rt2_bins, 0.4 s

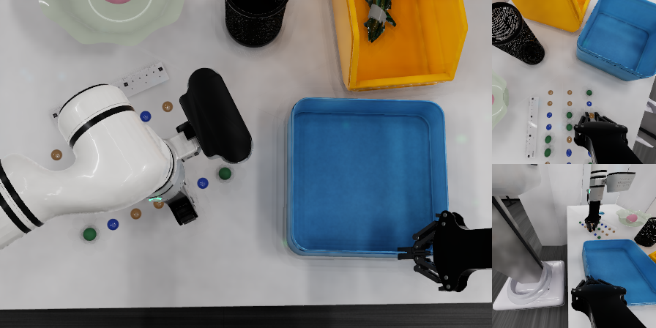R 218 -216 52, 2 67 -74, 100 -2 1, 3. L 297 56 23, 5 -11 -99, -91 -42 0, 13. Camera 149 2 850, 22 -3 -98, -1 -100 3

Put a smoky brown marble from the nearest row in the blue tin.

0 128 128 128 128 128 128 255 144 75 171 110 113 118 255
